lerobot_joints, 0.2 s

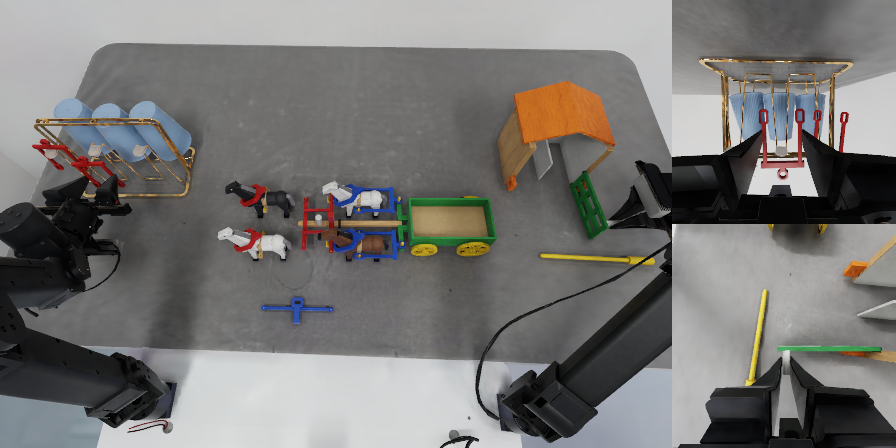R joints -40 136 120 -91 -18 -139, 330 -523 57, -4 43 -90, 100 8 0, 9. L joints 37 94 27 49 34 -170, 374 455 106, 96 3 -29, -3 100 -2, 51. Camera 3 -16 717, 43 3 -90, 3 -100 -2
{"right_j1.pos": -40.3, "right_j2.pos": 136.4, "right_j3.pos": 120.5, "right_j4.pos": -91.0, "right_j5.pos": -18.2, "right_j6.pos": -138.7, "right_grip.pos": 10, "left_j1.pos": 37.2, "left_j2.pos": 94.4, "left_j3.pos": 26.7, "left_j4.pos": 49.3, "left_j5.pos": 34.1, "left_j6.pos": -170.4, "left_grip.pos": 56}

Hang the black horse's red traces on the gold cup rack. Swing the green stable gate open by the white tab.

{"right_j1.pos": -40.3, "right_j2.pos": 136.4, "right_j3.pos": 120.5, "right_j4.pos": -91.0, "right_j5.pos": -18.2, "right_j6.pos": -138.7, "right_grip.pos": 0, "left_j1.pos": 37.1, "left_j2.pos": 94.1, "left_j3.pos": 26.7, "left_j4.pos": 50.6, "left_j5.pos": 34.5, "left_j6.pos": -170.7, "left_grip.pos": 44}
